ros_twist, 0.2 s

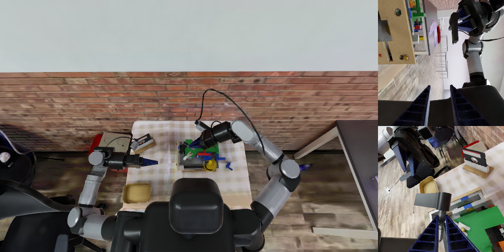R 381 -15 353, -10 84 -54, 87 -18 -45, 12. L 300 164 328, 4 -99 -11, -4 -11 99, 30. Camera 25 -4 1296, 45 0 -89, -1 -100 0

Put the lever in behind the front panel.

right_twist: {linear: {x: -0.042, y: 0.045, z: -0.004}, angular: {x: -0.04, y: -0.01, z: 0.08}}
right_gripper: {position: 0.000}
left_twist: {linear: {x: 0.000, y: 0.000, z: 0.000}, angular: {x: 0.00, y: 0.00, z: 0.00}}
left_gripper: {position: 0.029}
